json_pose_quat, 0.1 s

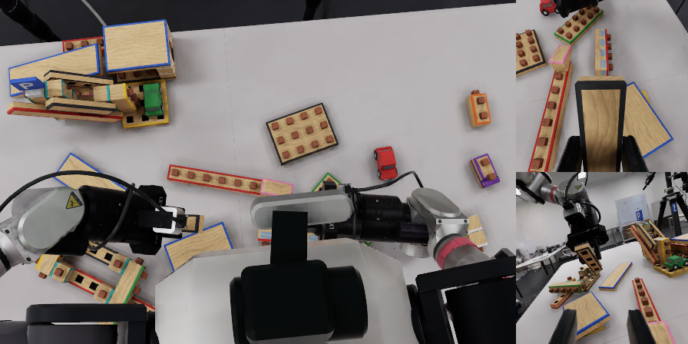R 170 -56 133, 16 98 10, 95 -13 -29, 42. L 172 164 149, -11 -70 -71, -98 18 -2, 31. Camera 82 21 1224, 15 -2 -99, -10 -100 0
{"right": {"position": [0.170, -0.056, 0.133], "rotation": [0.557, -0.572, -0.354, -0.488], "gripper": 0.042}, "left": {"position": [0.172, 0.164, 0.149], "rotation": [0.286, 0.591, -0.712, 0.251], "gripper": 0.031}}

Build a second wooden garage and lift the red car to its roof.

{"right": {"position": [0.171, -0.056, 0.133], "rotation": [0.556, -0.572, -0.355, -0.488]}, "left": {"position": [0.158, 0.221, 0.136], "rotation": [0.184, 0.568, -0.782, 0.179], "gripper": 0.000}}
